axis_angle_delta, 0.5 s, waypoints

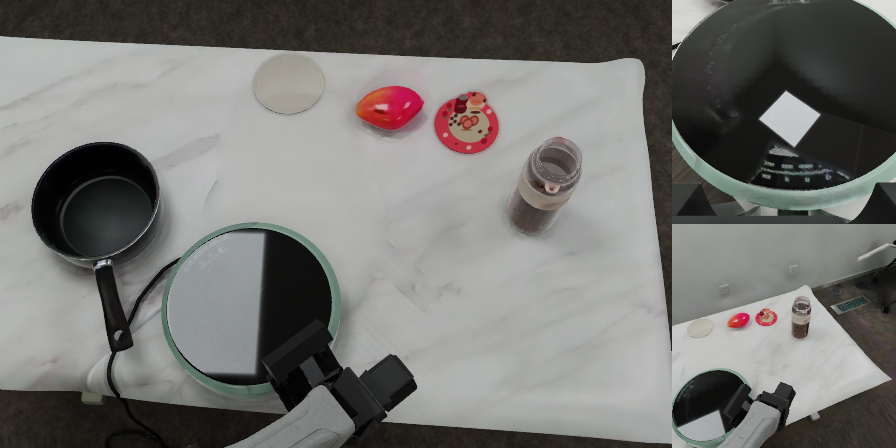R 127 -81 40, 67 26 -70, 34 -94 -2, 44. Camera -141 -40 1257, 38 -12 -92, -31 -95 0

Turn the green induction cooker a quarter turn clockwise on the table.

position: -1.1 -0.5 5.8; rotation: -0.60 0.20 -0.77 0.6; gripper: 4.4
